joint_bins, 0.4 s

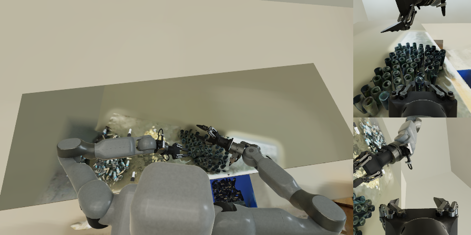R joints 62 5 -129 113 -20 37 25, 408 -121 226, 38 92 -9, 26 -1 97, 89. L joints 4 -43 62 -115 -48 21 12, 325 -104 56, 9 -83 -55, -99 -11 0, 23. Camera 31 -38 1190, 42 3 -91, 10 -99 2

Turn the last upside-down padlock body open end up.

128 128 128 128 128 128 128 255 128 128 128 128 128 128 128 0
